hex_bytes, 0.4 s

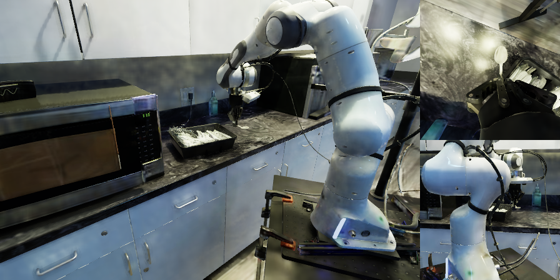R 135 406 1116, 0 100 1, -55 1 -83, 7. Camera 511, 0 41 91, 100 0 0

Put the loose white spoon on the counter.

9156BBAF580684773FFFC
